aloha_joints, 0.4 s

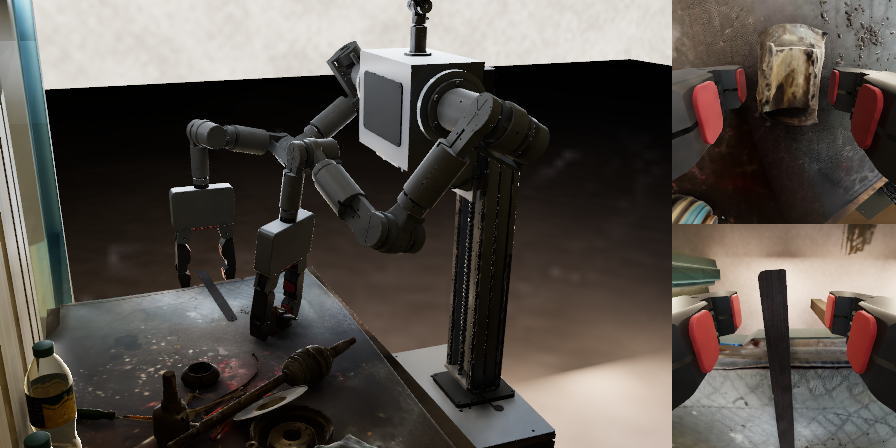R joints 146 -98 68 52 14 -106 -69, 569 -351 -13, 0 0 -100, -100 -3 0, 106. L joints -119 -108 159 -87 -18 104 -27, 457 37 21, 10 -14 -99, -79 -61 0, 106. Torso joints 579. Base. Camera 812 1573 856, -30 -89 -34, -95 32 0
[-2.078, -1.877, 2.771, -1.525, -0.319, 1.809, -0.466, 1.00, 2.544, -1.702, 1.181, 0.901, 0.251, -1.846, -1.204, 1.00, 0.579, 0.000, 0.000, 0.000]

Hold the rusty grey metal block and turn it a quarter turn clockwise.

[-2.068, -1.883, 2.764, -1.522, -0.305, 1.812, -0.458, 0.95, 2.546, -1.703, 1.180, 0.899, 0.251, -1.844, -1.204, 0.95, 0.579, 0.000, 0.000, 0.000]
